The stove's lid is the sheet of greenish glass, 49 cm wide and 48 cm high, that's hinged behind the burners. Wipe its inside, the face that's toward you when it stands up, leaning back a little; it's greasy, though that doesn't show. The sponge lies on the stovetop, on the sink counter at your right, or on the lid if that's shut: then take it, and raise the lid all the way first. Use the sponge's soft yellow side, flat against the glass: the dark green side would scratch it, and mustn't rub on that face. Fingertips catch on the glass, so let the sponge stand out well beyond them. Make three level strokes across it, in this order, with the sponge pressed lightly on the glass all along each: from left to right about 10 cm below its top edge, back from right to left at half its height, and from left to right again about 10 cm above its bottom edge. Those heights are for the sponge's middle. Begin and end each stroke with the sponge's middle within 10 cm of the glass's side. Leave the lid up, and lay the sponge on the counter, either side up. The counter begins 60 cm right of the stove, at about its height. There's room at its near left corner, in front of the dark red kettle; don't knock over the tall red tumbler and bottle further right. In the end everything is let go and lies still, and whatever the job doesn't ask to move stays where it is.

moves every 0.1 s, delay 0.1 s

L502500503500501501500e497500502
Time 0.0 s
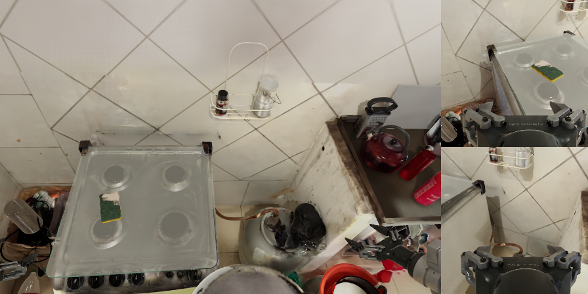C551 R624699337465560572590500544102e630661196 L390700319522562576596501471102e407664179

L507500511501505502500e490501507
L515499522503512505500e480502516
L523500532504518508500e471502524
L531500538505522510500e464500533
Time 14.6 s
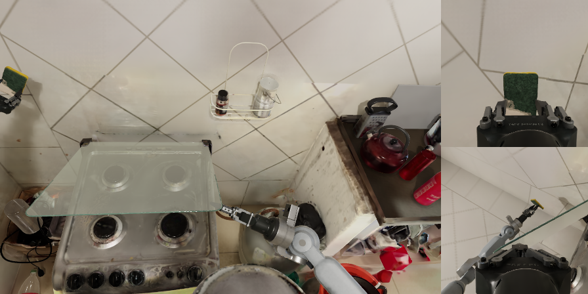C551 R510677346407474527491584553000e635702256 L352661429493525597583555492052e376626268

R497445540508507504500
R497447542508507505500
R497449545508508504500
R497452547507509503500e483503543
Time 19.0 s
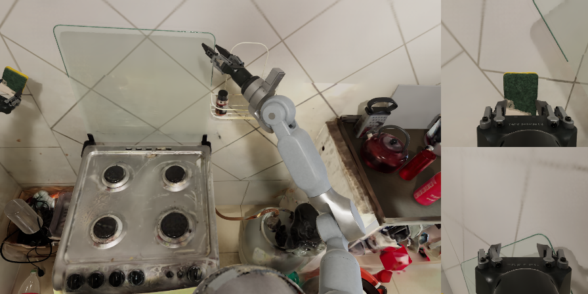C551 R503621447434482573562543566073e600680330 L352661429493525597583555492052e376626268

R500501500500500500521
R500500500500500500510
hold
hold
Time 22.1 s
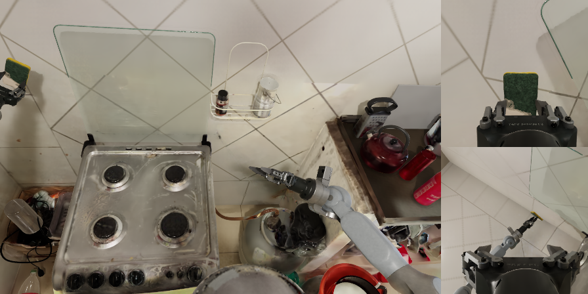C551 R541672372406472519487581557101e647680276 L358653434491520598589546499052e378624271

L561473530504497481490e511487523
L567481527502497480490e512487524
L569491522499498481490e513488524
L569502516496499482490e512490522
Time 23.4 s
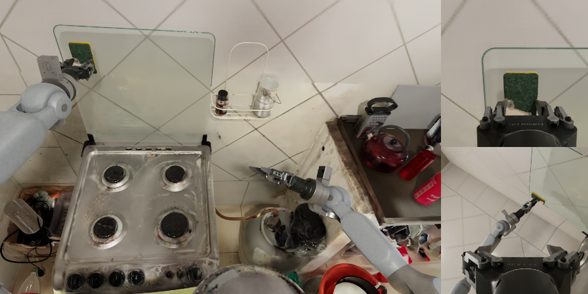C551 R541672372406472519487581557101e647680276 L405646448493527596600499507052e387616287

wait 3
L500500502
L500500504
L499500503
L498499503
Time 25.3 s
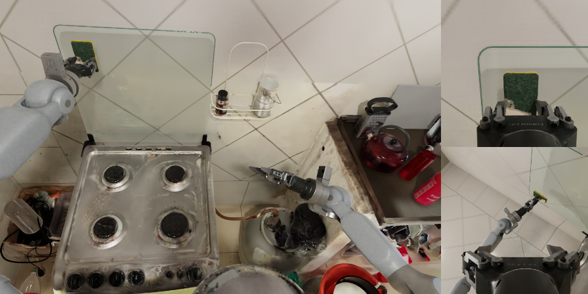C551 R541672372406472519487581557101e647680276 L405647452494527596600500507052e389615290

L500500499
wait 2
L500498501
L499497502
L505497502
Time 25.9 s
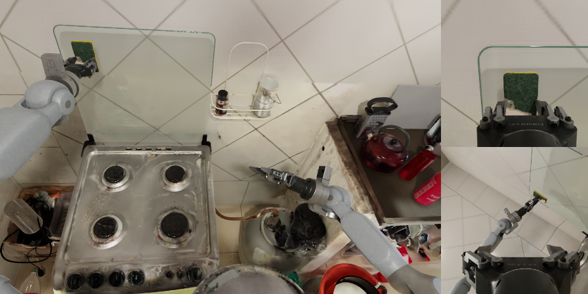C551 R541672372406472519487581557101e647680276 L405647452494527596600500507052e389615290

L511497502
L516497502
L522497502
L527497502
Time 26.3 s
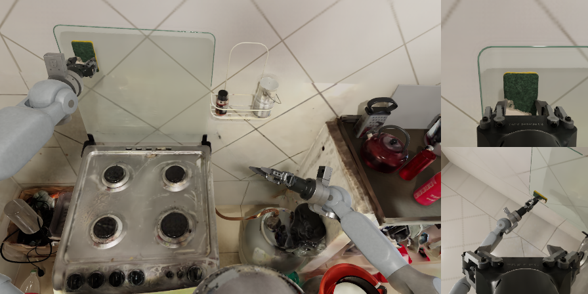C551 R541672372406472519487581557101e647680276 L406647452491527596600500509052e390615291

L527496502
L523497502
L520498502
L513499502
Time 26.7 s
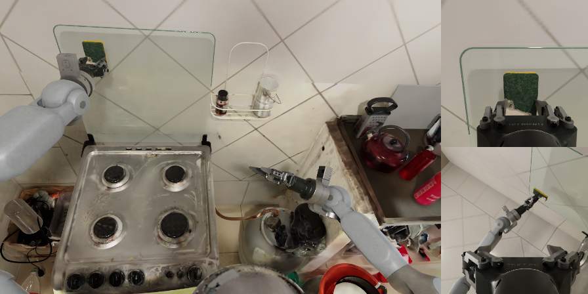C551 R541672372406472519487581557101e647680276 L414646452493527596600500508052e392614293

L512499502
L514499502
L519498502
L520498502
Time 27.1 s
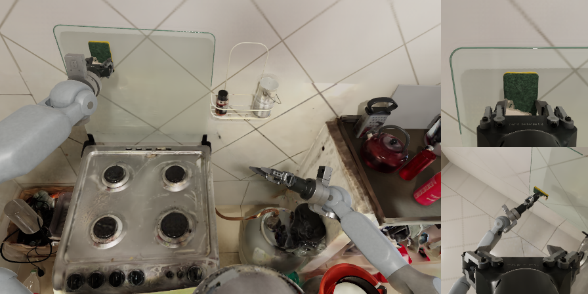C551 R541672372406472519487581557101e647680276 L419646452493527596600500508052e393613294

L519498502
L518499503
L518499503
L519499502
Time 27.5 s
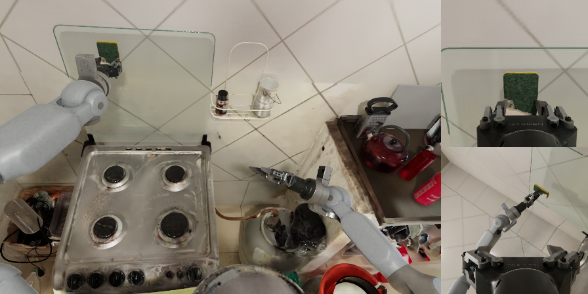C551 R541672372406472519487581557101e647680276 L425646453493527596600500508052e395612297

L513499501
L513499502
L515499502
L519498502
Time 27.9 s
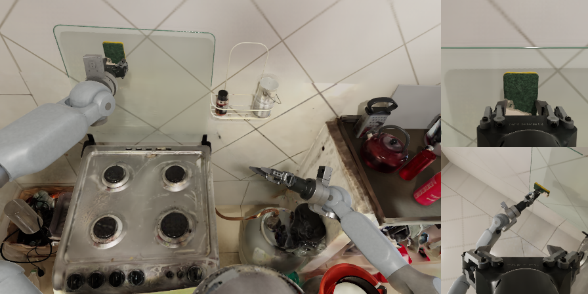C551 R541672372406472519487581557101e647680276 L429647453493527596600500508052e397612298

L519498502
L518499503
L518499502
L519499502
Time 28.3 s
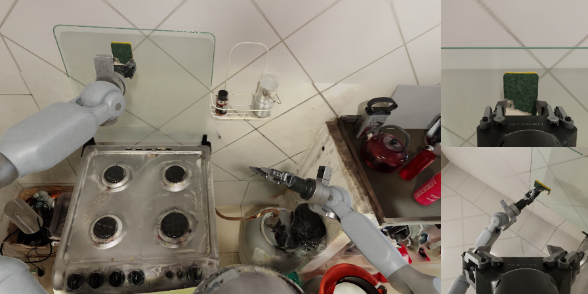C551 R541672372406472519487581557101e647680276 L435647454493527596600500508052e399611301

L519498502
L513498502
L513498502
L515499502
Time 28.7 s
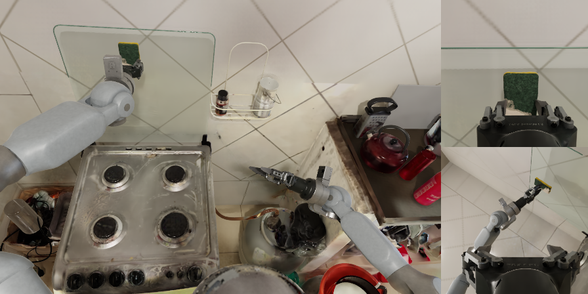C551 R541672372406472519487581557101e647680276 L441646454493527596600500507052e402610303

L518499502
L518498502
L518498502
L519498502
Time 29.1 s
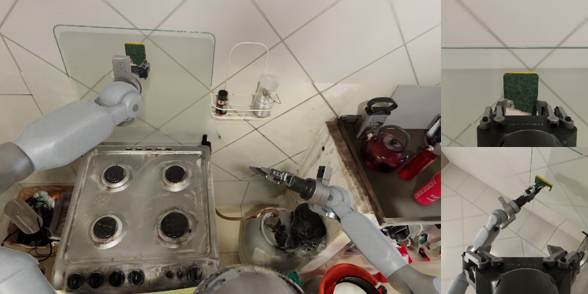C551 R541672372406472519487581557101e647680276 L446647455493527596600500508052e404610305

L519498502
L518498502
L512498501
L512498502
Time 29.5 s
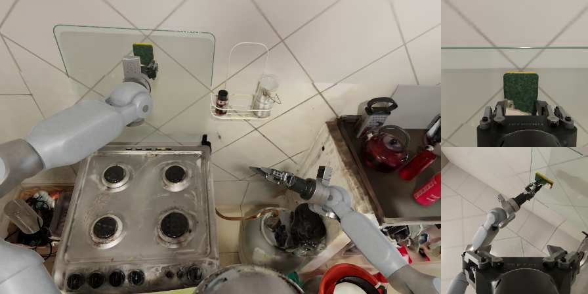C551 R541672372406472519487581557101e647680276 L452646455493527596600500507052e407609307

L513499502
L517499503
L516498503
L516498503
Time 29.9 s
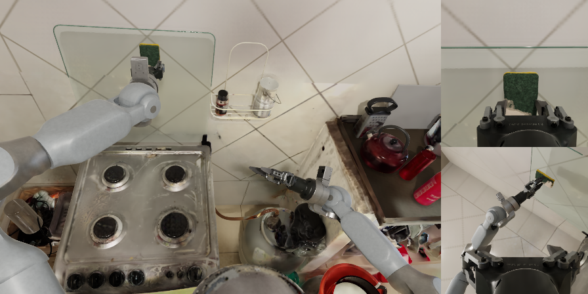C551 R541672372406472519487581557101e647680276 L457647455493527596600500507052e410609309

L516498503
L516498503
L516498503
L510498502
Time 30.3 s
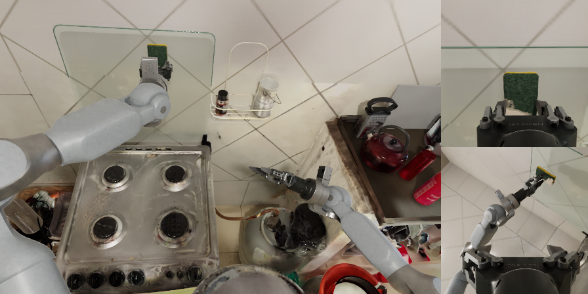C551 R541672372406472519487581557101e647680276 L463647456493527596600500507052e413608312

L510498502
L511498503
L516498503
L516498503
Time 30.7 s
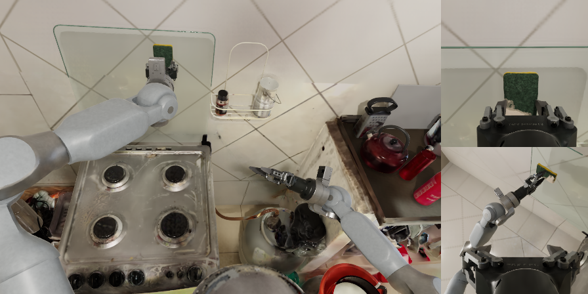C551 R541672372406472519487581557101e647680276 L468647456493527596600500507052e416608314

L516498503
L515498503
L515497503
L515497503
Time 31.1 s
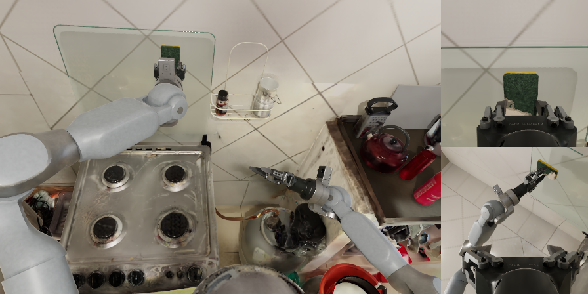C551 R541672372406472519487581557101e647680276 L474647457493527596600500507052e420608316

L510498502
L510498502
L512498503
L516498503
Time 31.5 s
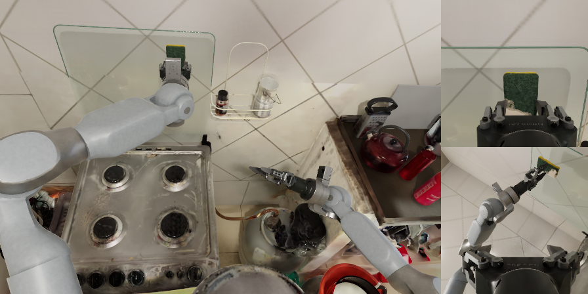C551 R541672372406472519487581557101e647680276 L478647457493527596600500507052e423608317

L516498503
L515498503
L516498503
L516498503
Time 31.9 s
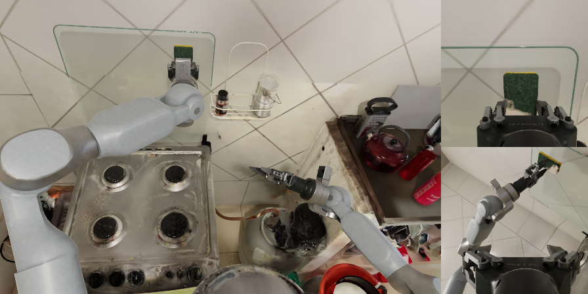C551 R541672372406472519487581557101e647680276 L484647458493527596600500507052e428608320

L516498503
L510497502
L507502501
L506508501
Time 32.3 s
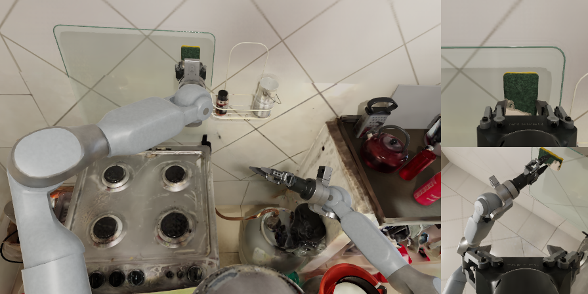C551 R541672372406472519487581557101e647680276 L489647458494527596600500507052e432609321

L509512501
L508513501
L505510501e501511505
L502511501e498512505
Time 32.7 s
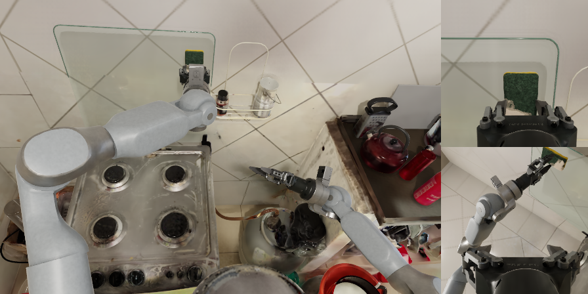C551 R541672372406472519487581557101e647680276 L493651458494527596600500507052e433610323

L500514500
L499515500
L499517499
L498518499
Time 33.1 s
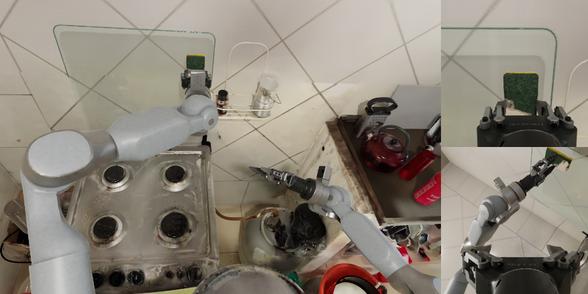C551 R541672372406472519487581557101e647680276 L494655458494526596600499506052e433614324

L498519498
L499519498
L499519499e497514504
L498513499e496512503
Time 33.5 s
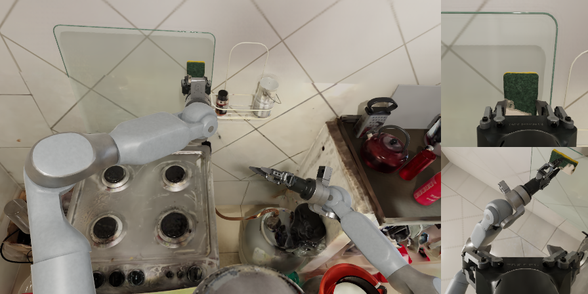C551 R541672372406472519487581557101e647680276 L494661457494526596600499506052e433617325

L497513499
L496512499
L497516499
L496518499
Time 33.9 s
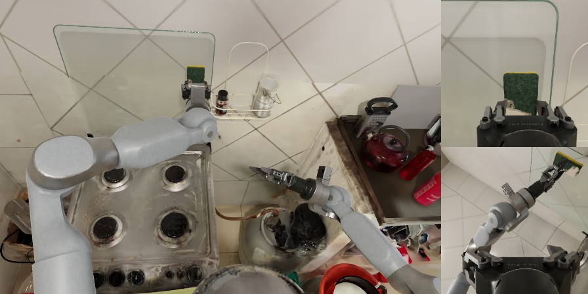C551 R541672372406472519487581557101e647680276 L494666457494526596600499506052e432620326

L496518499
L496518498
L496519498
L495518498e496514502
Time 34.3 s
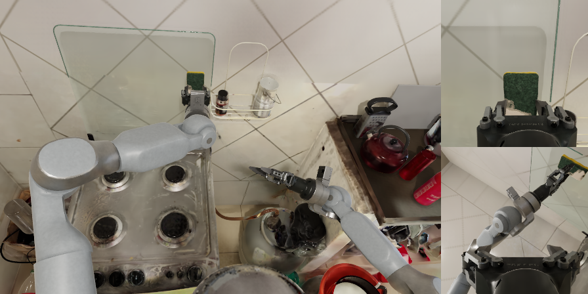C551 R541672372406472519487581557101e647680276 L494672456494526596600499506052e432623327

L495512499e495511501
L493511499
L491510499
L489513499
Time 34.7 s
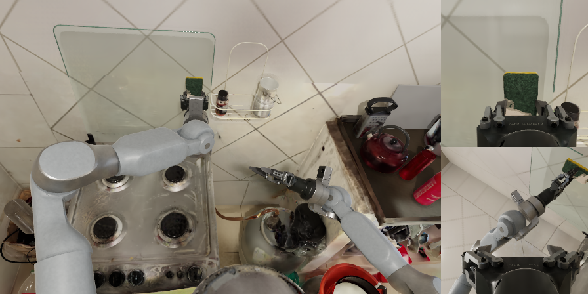C551 R541672372406472519487581557101e647680276 L493677455494527596600499506052e431626327

L488514499
L490512499
L487507499
L483502499
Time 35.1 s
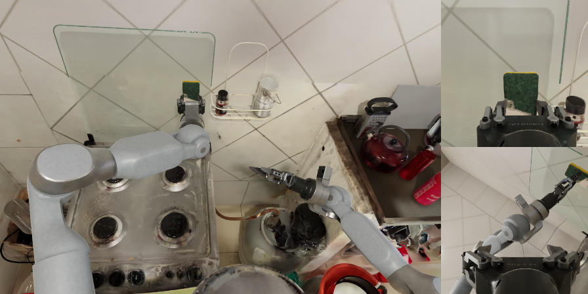C551 R541672372406472519487581557101e647680276 L490681455494527596600499506052e428628327

L480500500
L481498500
L481498500
L480498500
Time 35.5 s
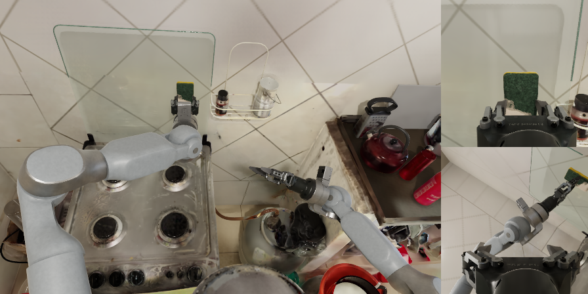C551 R541672372406472519487581557101e647680276 L485682454494527596600499506052e424628325

L480498500
L481498500
L480498500
L479498500
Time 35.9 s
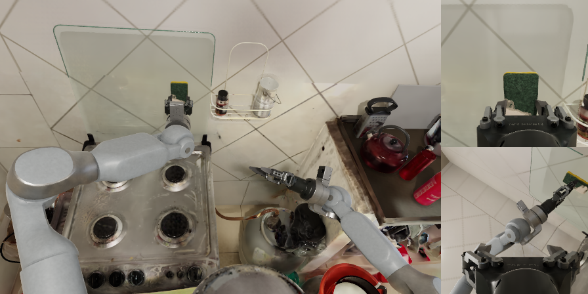C551 R541672372406472519487581557101e647680276 L479682454495527596600499506052e420628323

L478498500
L478498500
L477497500
L477497499
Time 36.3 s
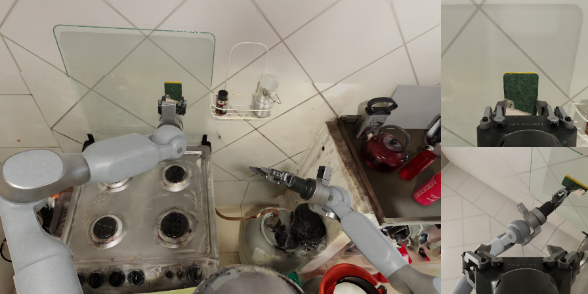C551 R541672372406472519487581557101e647680276 L474682454495527596600499505052e416627321

L477497499
L479498500
L480498500
L480498500
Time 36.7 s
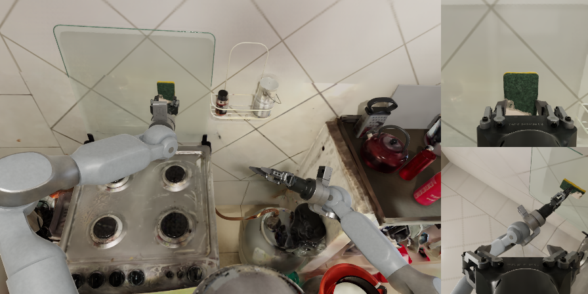C551 R541672372406472519487581557101e647680276 L468682453495527596600499506052e412627319

L478497500
L478497499
L477497499
L478498500
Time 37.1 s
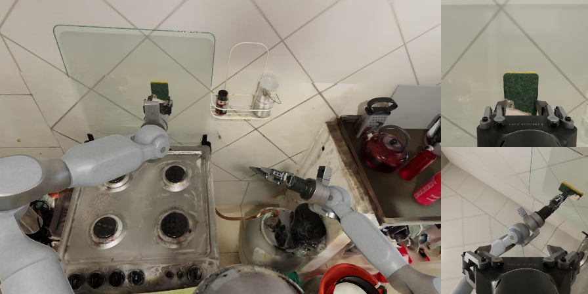C551 R541672372406472519487581557101e647680276 L462682453495527596600499506052e409627316

L479498500
L479498499
L478497499
L479497499
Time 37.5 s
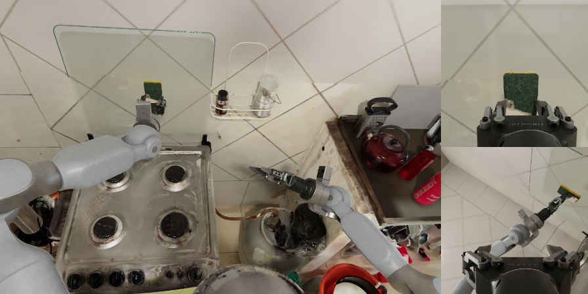C551 R541672372406472519487581557101e647680276 L456682452495527596600499506052e405627314

L479497500
L479498500
L478498499
L478497499
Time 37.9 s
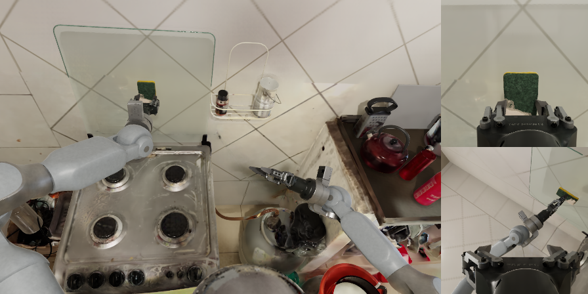C551 R541672372406472519487581557101e647680276 L450682452495527596600499505052e402627311

L478497499
L480497499
L479497499
L479498500
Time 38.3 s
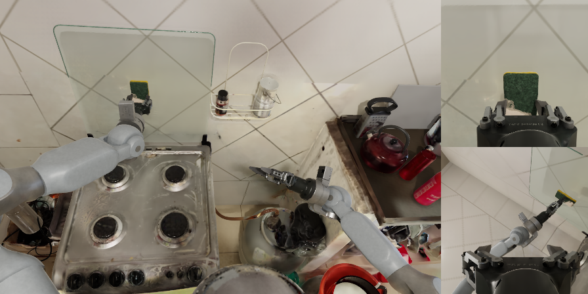C551 R541672372406472519487581557101e647680276 L444682451495527596600499506052e399627308

L479498500
L478497500
L477497499
L477497500
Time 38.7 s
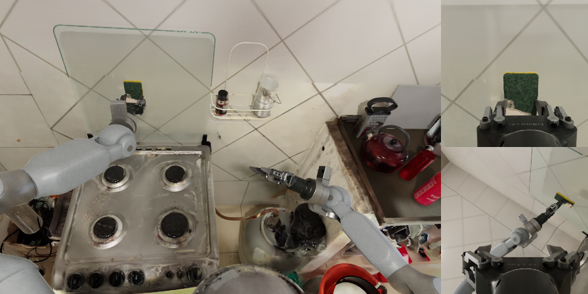C551 R541672372406472519487581557101e647680276 L439682451495527596600499505052e397628306

L477497500
L478497500
L477497499
L477497499
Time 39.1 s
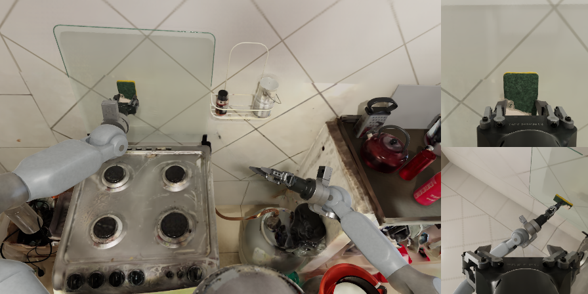C551 R541672372406472519487581557101e647680276 L433682450495527596600499505052e394628303

L477497500
L477497500
L477496500
L476496499
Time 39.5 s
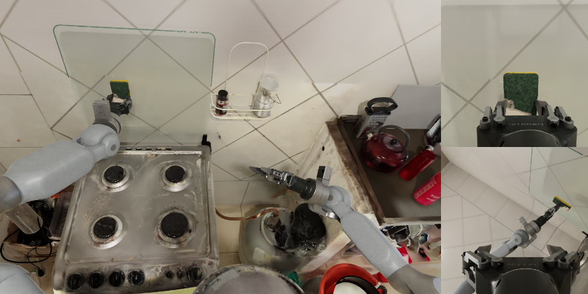C551 R541672372406472519487581557101e647680276 L427682450495527596600499505052e392628300

L476496499
L477497499
L477497500
L477497500
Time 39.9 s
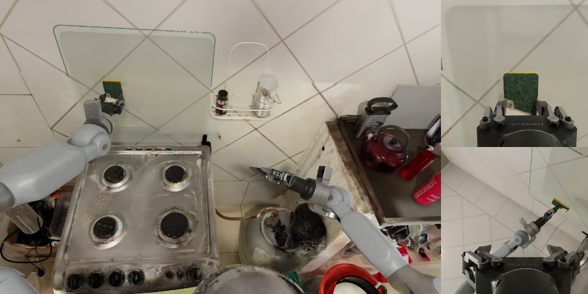C551 R541672372406472519487581557101e647680276 L421682449495527596600499505052e390629298

L476497499
L475496499
L475496499
L476496499
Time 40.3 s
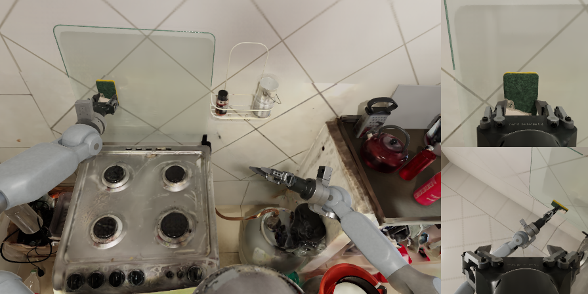C551 R541672372406472519487581557101e647680276 L415682449495527596600499505052e388629296

L476496499
L477496499
L479501498
L482507498
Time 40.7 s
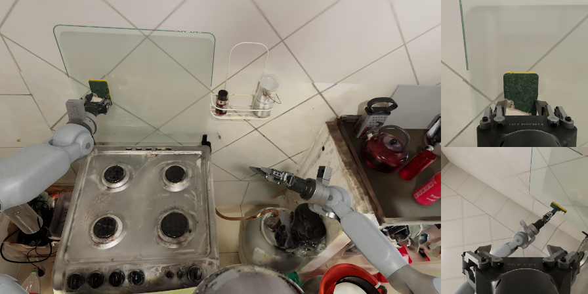C551 R541672372406472519487581557101e647680276 L410682449495527596600499505052e387630294

L484511498
L485513498
L486511498
L489513497
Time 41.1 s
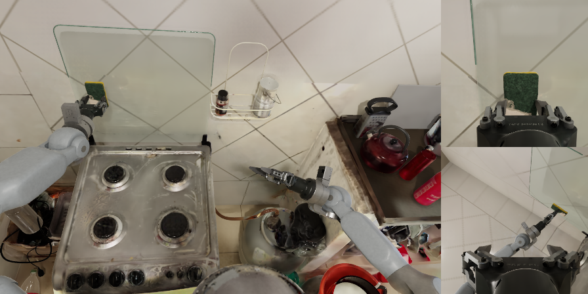C551 R541672372406472519487581557101e647680276 L406685448495526596600499505052e386631293

L490517496
L490522494
L491522494
L494517496
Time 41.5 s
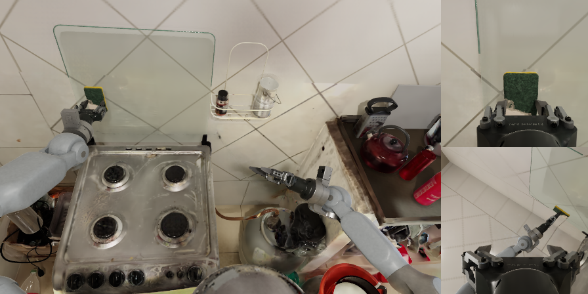C551 R541672372406472519487581557101e647680276 L404690447494527596600499506052e386633293

L496515498
L496516499
L497516499
L498510500
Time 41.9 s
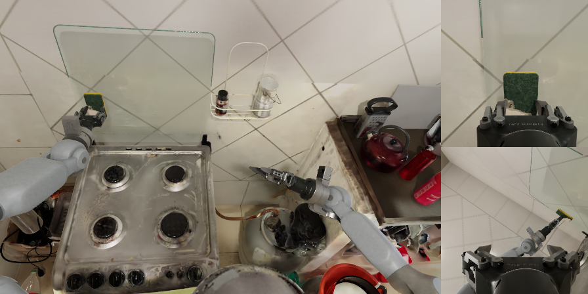C551 R541672372406472519487581557101e647680276 L403696446494527596600499507052e386635294

L499510500
L500511500
L500516499
L500516499
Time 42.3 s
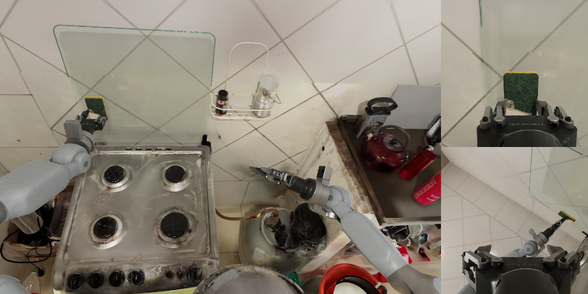C551 R541672372406472519487581557101e647680276 L403701446494527596600499507052e387637295

L500516499
L500516500
L500516500
L500516499
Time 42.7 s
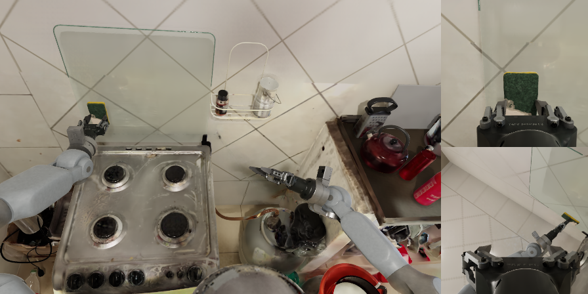C551 R541672372406472519487581557101e647680276 L404707446494527596600499507052e387639297

L499510499
L502509500
L506509501
L509513501
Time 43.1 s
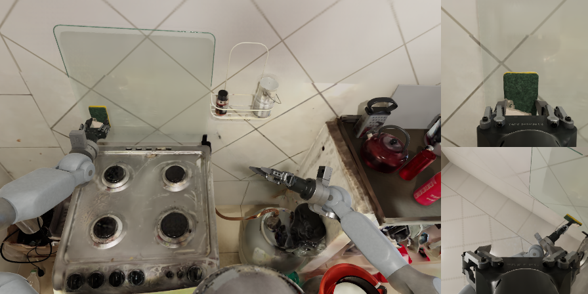C551 R541672372406472519487581557101e647680276 L404711445493527596600499507052e388641298

L510514501
L508511500e506497509
L511506500e506493508
L514500501
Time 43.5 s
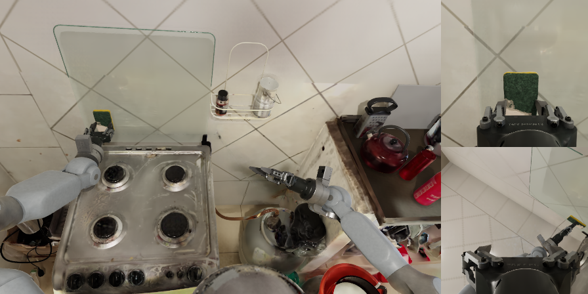C551 R541672372406472519487581557101e647680276 L407716445493527596600499507052e390641301

L518498502
L518498503
L518498504
L518497504
